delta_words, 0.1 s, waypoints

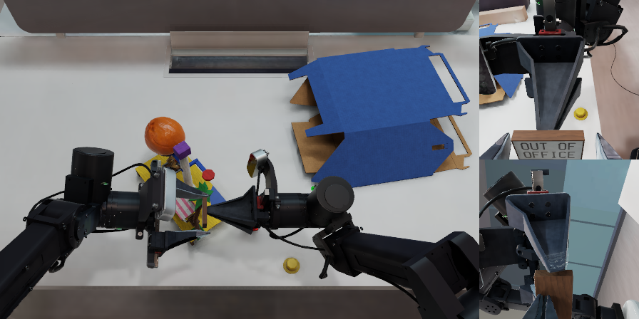R -44 649 312, -99 -11 -5, -11 98 13, 4. L -66 654 309, 95 31 9, 4 14 -99, 61. Camera 867, -1 85 53, 100 1 0

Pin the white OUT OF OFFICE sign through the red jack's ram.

R up 1 tipaway 0 close 4 L down 2 away 2 tipaway 0 close 58
